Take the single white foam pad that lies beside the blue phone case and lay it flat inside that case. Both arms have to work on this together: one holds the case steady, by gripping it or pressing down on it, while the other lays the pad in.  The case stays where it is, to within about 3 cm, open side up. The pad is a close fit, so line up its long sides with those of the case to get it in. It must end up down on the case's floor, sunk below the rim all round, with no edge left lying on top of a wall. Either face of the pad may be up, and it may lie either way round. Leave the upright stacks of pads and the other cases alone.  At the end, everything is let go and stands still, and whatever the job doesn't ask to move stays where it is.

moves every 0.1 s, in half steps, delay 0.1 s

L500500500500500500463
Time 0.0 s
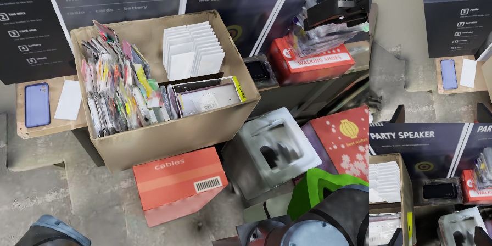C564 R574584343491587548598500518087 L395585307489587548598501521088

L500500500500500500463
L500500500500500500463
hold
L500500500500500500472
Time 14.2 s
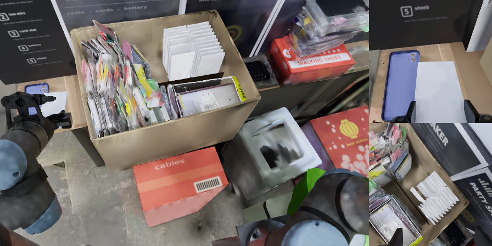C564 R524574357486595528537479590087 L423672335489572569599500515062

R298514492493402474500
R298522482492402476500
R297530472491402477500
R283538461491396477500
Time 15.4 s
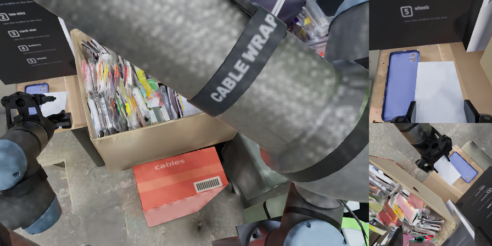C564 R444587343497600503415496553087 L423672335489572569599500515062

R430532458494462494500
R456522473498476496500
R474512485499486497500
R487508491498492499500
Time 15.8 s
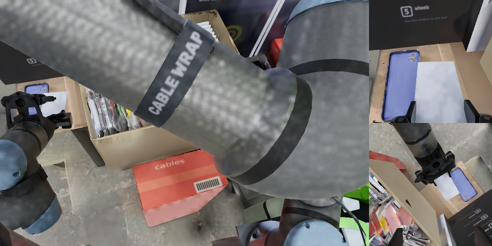C564 R435591338500600500407500537087 L423672335489572569599500515062

R493504496
R497502498
R497502498
hold
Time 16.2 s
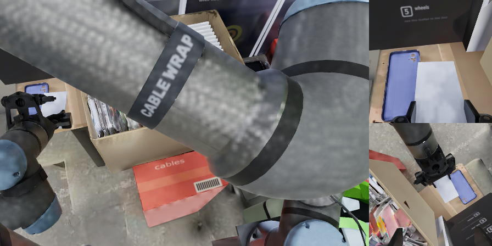C564 R434592337500600500406500534087 L423672335489572569599500515062

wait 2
R487518506500496500500
R456566526503486499500
R414636553506470502500
R374720580509454501500
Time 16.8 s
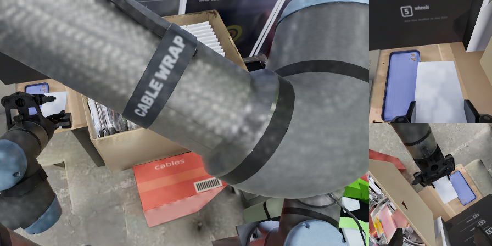C564 R433593337500600500406500533087 L423672335489572569599500515062

R392696572509460501500
R378752585509450501500
R414694563507462500500
R408748573508452498500
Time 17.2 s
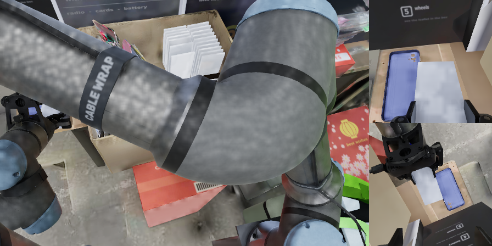C564 R417619346499600503401499514087 L423672335489572569599500515062

R434692555507464500500
R430742564508454498500
R438766564508450498500
R454718551508460498500
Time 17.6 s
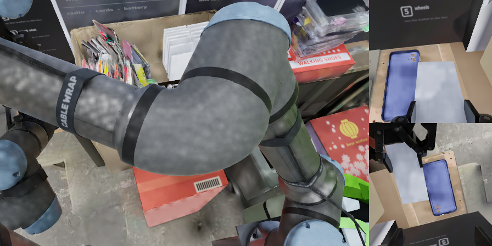C564 R407645354498600506400499497087 L423672335489572569599500515062

R463714548508460498500
R477670535507468497500
R486620524506478499500
R494576516503486499500
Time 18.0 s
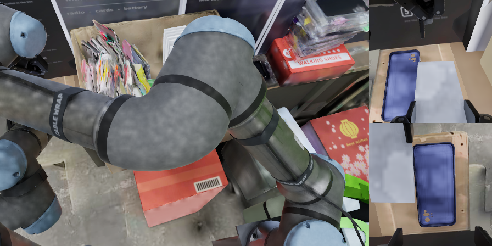C564 R402671359498600509402500480087 L423672335489572569599500515062

R499542509501494498500
R501522506
R502512504
R501506503
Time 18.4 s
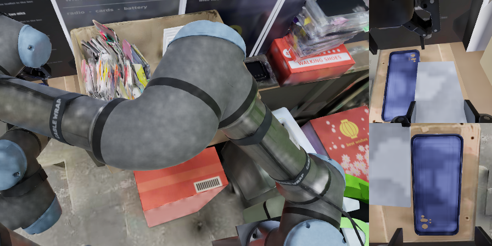C564 R401678361498600509403500475087 L423672335489572569599500515062

hold
hold
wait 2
R502508501 L489504498506498502490
R502518501497500501500 L481508497512494503490
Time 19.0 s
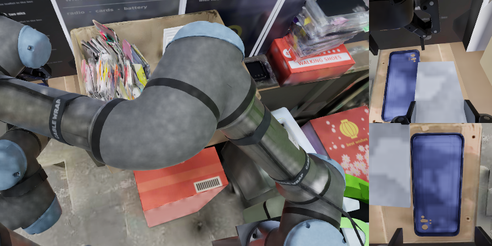C564 R401679361498600509403501475087 L423672335489572569599500515062

R502528501 L472512495518492502490
R503536499496500499500 L467514495521490504490
R503538499494500498500 L466516494521490504490
R501538498494500498500 L466516494520490506490
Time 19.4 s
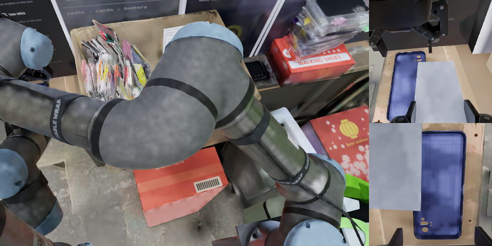C564 R402681361498600508403500476087 L420674335486567573598501518062

R501530498 L473514494516492506490
R500524500 L474512495511494505490
R500520500 L477512494508496506490
R500518500 L477512494506496506490
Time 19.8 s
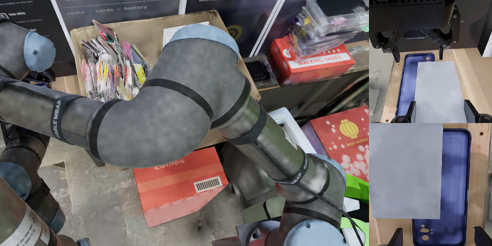C564 R402685361499600506403501476087 L417675334482562577598501522062

R498512499 L483508496504498505490
R498512499 L483508496504498505490
R500512500 L485508497501500506490
R501512498 L485508497
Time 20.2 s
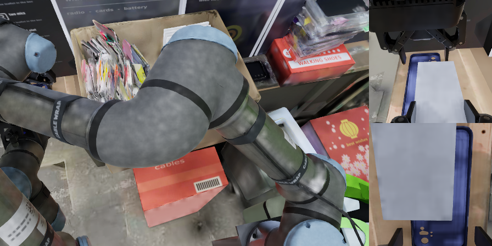C564 R402687361499600506403500476087 L414677334480560578597503523062

R501512498 L485508497499500504490
R501510498 L487508498
R501508498 L488508497499500504490
R501506498 L488506497
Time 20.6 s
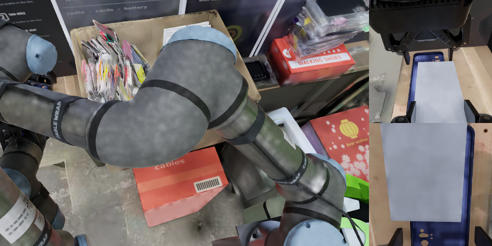C564 R402688361499600506403500476087 L412678333479559578597505523062

L489506498
L489506498499500504490
L491504499
L491504499
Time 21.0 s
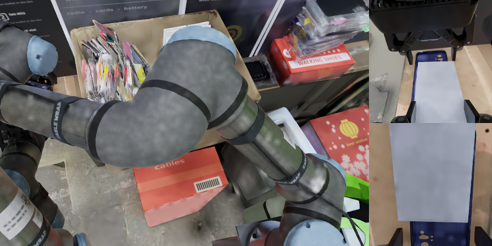C564 R402689361499600506403500476087 L411679333478559577597506523062

L491504499
L491504499499500504490
L493504500
R499498502500500500460 L494504501
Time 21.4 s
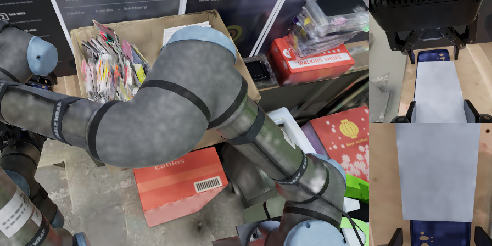C564 R402689361499600506403500476087 L410679333477559577597507523062

R499498502500500500460 L494504501
R499498502500500500460 L496506499
L496506499
R500498500500500500460 L496506499
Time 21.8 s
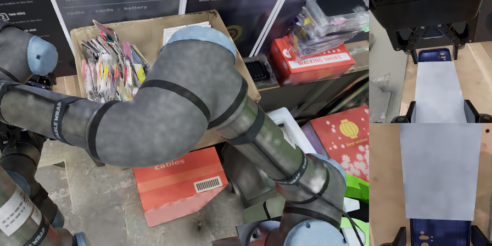C564 R402689361499600506403500476080 L410680333476559577597509523062

R500500500500500500460 L497506501
R500500500500500500460 L497506501
R500500500500500500460 L499504502
hold
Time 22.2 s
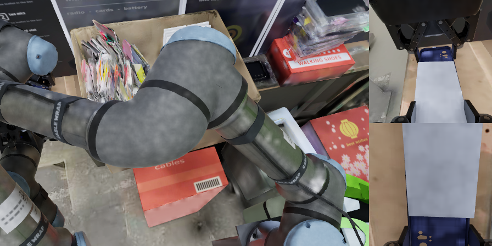C564 R402689361499600506403500476072 L409681332476559577597509523062

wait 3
L501502503
L503502502500498500490
L504508505
L503510507
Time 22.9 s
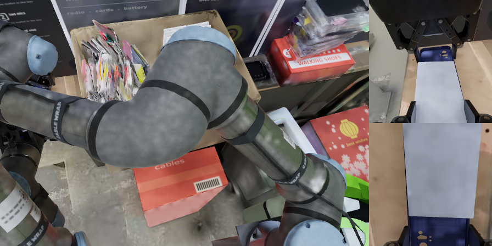C564 R402689361499600506403500476072 L409681333476559577597509523062

L503510509
L503508514
L500508514501498491490
L499510516503498481490
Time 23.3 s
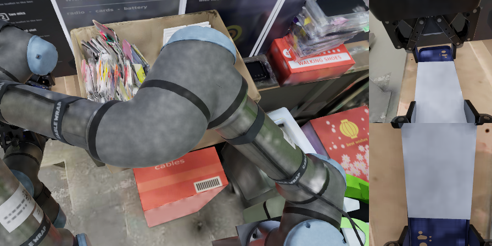C564 R402689361499600506403500476072 L409682334476559577597509524062

L495508518504498483490
L493506522504498486490
L490504525503500492490
L492502526
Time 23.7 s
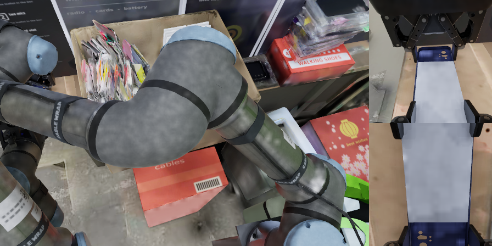C564 R402689361499600506403500476072 L409683336479559578597502525062

L492502526
L493500522
L494500520503500499490
L494500520
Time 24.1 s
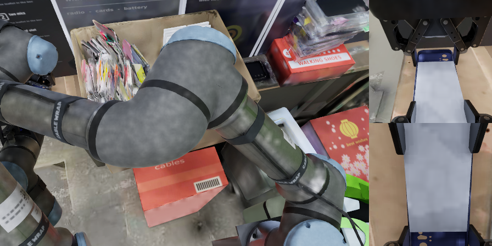C564 R402689361499600506403500476072 L408684339480559578597501525062

L495500518
L495500518
L496502517
L497502512
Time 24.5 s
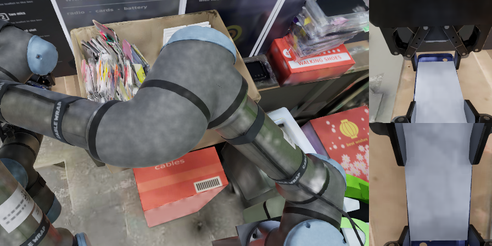C564 R402689361499600506403500476072 L407683341480558579597501525062

L497500512
L498498511
L498498511
L498498511
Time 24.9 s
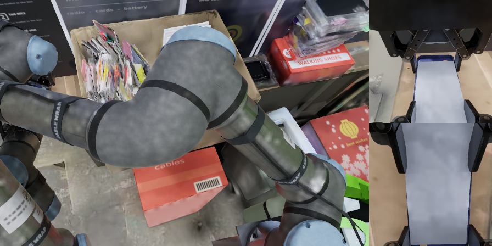C564 R402689361499600506403500476072 L407684343480559578597501525062

L498498511
L496498509
L496500509
L497500508
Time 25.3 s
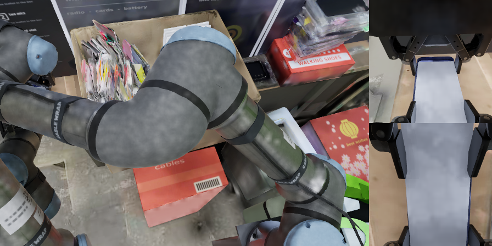C564 R402689361499600506403500476072 L407684344480559578597501525062

L497500508
L498498506
L498498506
L497498508
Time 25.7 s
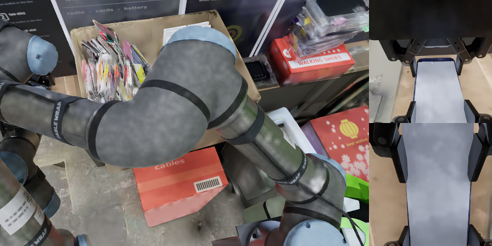C564 R402689361499600506403500476072 L406684345480559578597501525062

L499498509
L499498509
L499498509
L498498506
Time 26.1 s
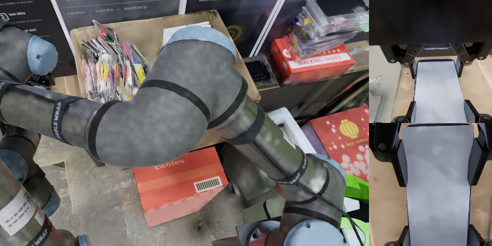C564 R402689361499600506403500476072 L406684346480559578597501525062

L498498503
hold
hold
hold
L500498500502500501526
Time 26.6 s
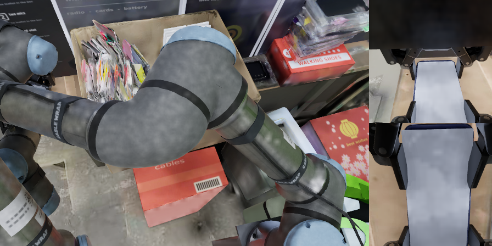C564 R402689361499600506403500476072 L406684346480559578597501525062

L500500500502500501526
L500500500502500501526
L500502500500500500526
L500502500500500500526
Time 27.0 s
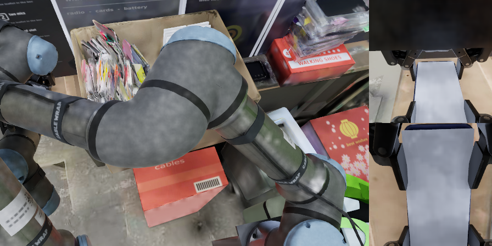C564 R402689361499600506403500476072 L406684346479558579597501525070

L500500500500500500510
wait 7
L502496494
L503490488
L506486480
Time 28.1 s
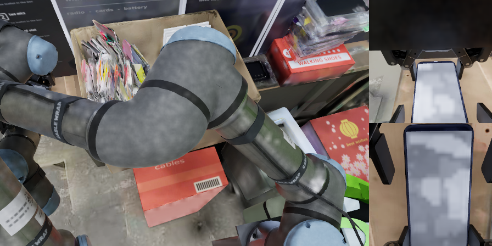C564 R402689361499600506403500476072 L406684346479558579597501525088

L507482476
R500500500500500500516 L508480470
R500500500500500500516 L511480466
R500500500500500500516 L509484472
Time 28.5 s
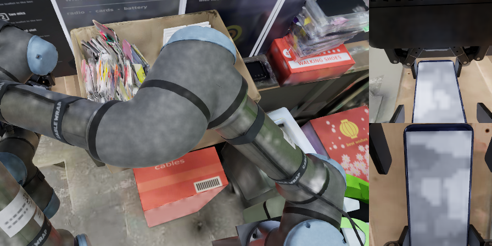C564 R402689361499600506403500476072 L407682344479558579597501525088

R500490500500500500516 L509486472
R498482499500500500516 L508486474
R498476499 L507488476
R498464499 L507480476
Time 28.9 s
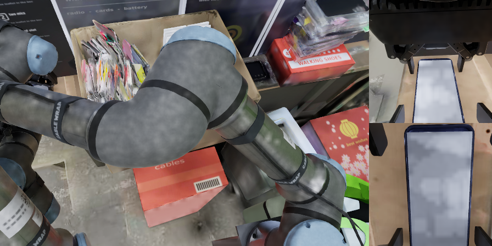C564 R402689361499600506403501476087 L408680341479558579597501525088

R498458499 L507474476
R498452499 L504468479
R498450499 L505462482
R498448496 L504460486
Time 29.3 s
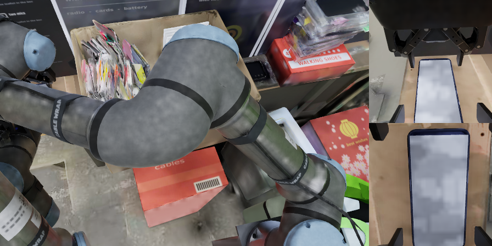C564 R402684361499600506403501476087 L408677337479558579597501525088

R498448496 L502456489
R498458496 L503466492
R498470499 L502476494
R498480499 L502488497
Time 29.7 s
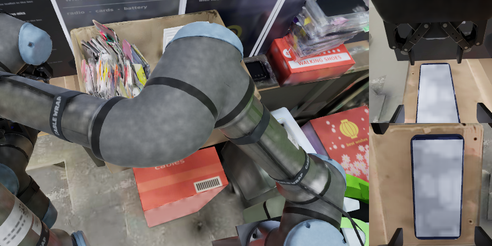C564 R402679361499600506403501476087 L409672336479558579597501525088

R497488501 L501494498
R497492501
R498496499
hold
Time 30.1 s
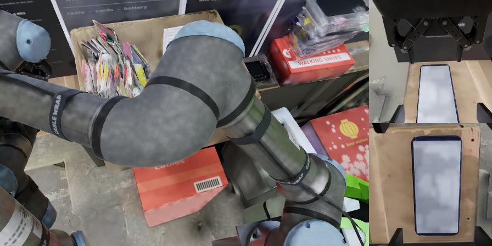C564 R402677361499600506403501476087 L409671336479558579597501525088

hold
hold
hold
hold
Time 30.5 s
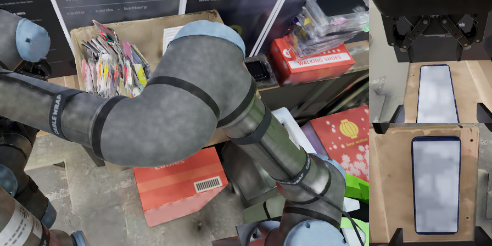C564 R402677361499600506403500476087 L409671336479558579597501525088

hold
hold
hold
hold
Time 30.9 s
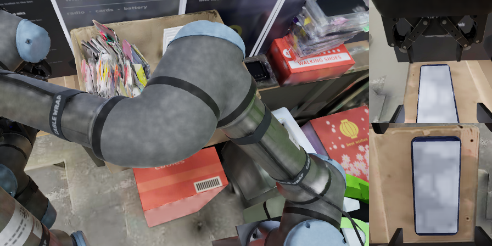C564 R402677360499600506403500476087 L409671336479558579597501525088

hold
hold
hold
hold
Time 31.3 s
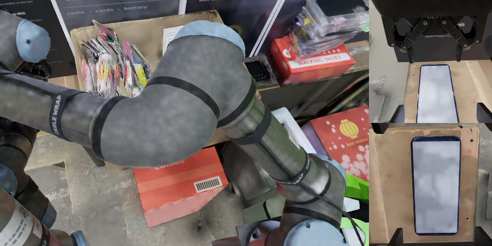C564 R402677360499600506403500476087 L409671336479558579597501525088

hold
hold
hold
hold
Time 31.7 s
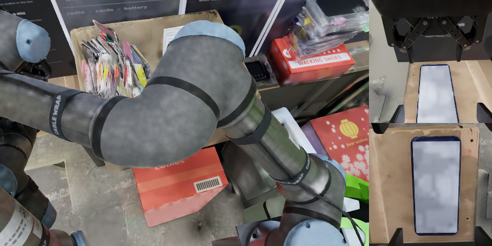C564 R402677360499600506403500476087 L409671336479558579597501525088

done
